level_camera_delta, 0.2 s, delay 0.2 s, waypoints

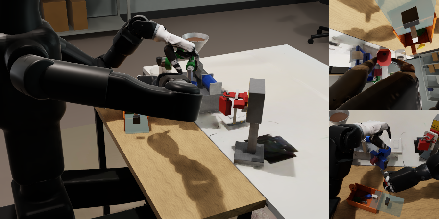R -33 646 1235, 25 66 71, -93 -5 37, 28, tips 15 87 170, 14 131 189, 6 91 124, -9 97 116, -31 110 118. L 79 556 1282, 23 87 -43, 97 -19 14, 39, tips -12 92 164, -12 152 170, -3 111 116, 11 112 111, 34 113 109. Camera 768, 0 48 88, 100 0 0

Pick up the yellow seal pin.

R475495525489482506472t500500500i500500500 L450510540522506500506t500500500i500500500
